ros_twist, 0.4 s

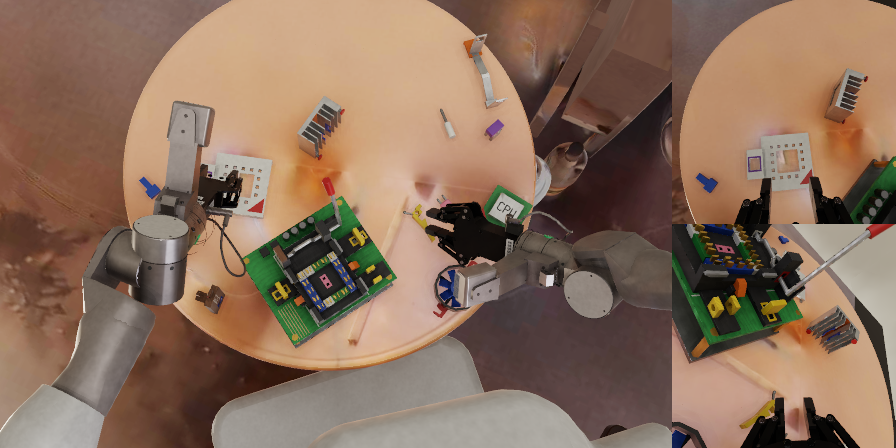R 347 -191 81, 62 60 -50, 75 -26 61, 18. L 481 83 165, 52 -34 -79, -49 -87 5, 35. Camera 113 32 1304, 22 -7 -97, -30 -95 0

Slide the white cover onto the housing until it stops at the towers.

right_twist: {linear: {x: 0.000, y: 0.000, z: 0.000}, angular: {x: 0.00, y: 0.00, z: 0.00}}
right_gripper: {position: 0.017}
left_twist: {linear: {x: 0.061, y: 0.059, z: -0.219}, angular: {x: 0.20, y: 0.17, z: 0.11}}
left_gripper: {position: 0.037}
